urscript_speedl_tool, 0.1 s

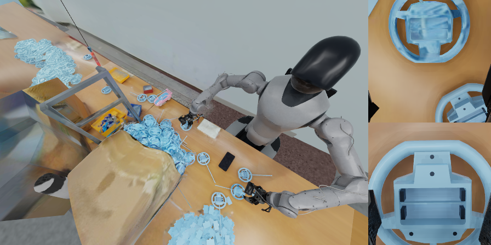R 9 1104 625, -42 87 -28, -55 0 83, 75. L 413 1001 64, -42 87 27, 55 0 84, 79. Camera 1143, 0 86 51, 100 0 0

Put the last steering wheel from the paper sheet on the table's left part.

speedl(in_tool([0.005, 0.004, -0.006, 0.00, 0.00, 0.00]), a=5) # right
rq_move(182) # right
speedl(in_tool([0.000, 0.000, 0.000, 0.00, 0.00, 0.00]), a=5) # left
rq_move(86) # left
